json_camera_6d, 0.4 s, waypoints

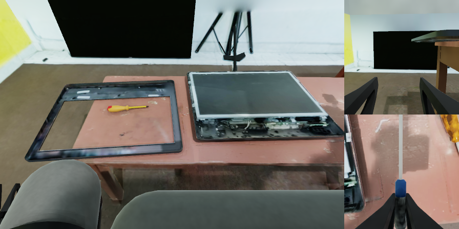R 633 -19 506, 4 35 93, 99 9 -7, 13. L -503 224 519, -5 -92 39, 100 -3 5, 51. Base. Camera 482, 1 -67 -74
{"right": {"position": [0.633, -0.019, 0.506], "rotation": [0.109, -0.931, 0.348, 0.993, 0.088, -0.074], "gripper": 0.013}, "left": {"position": [-0.503, 0.224, 0.519], "rotation": [0.032, -0.394, -0.918, 0.998, -0.030, 0.048], "gripper": 0.051}, "base": [0.000, 0.000, 0.000]}

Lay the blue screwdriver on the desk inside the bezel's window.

{"right": {"position": [0.633, -0.022, 0.500], "rotation": [0.095, -0.932, 0.350, 0.995, 0.079, -0.061], "gripper": 0.000}, "left": {"position": [-0.503, 0.226, 0.519], "rotation": [0.041, -0.389, -0.920, 0.998, -0.032, 0.058], "gripper": 0.052}, "base": [0.000, 0.000, 0.000]}
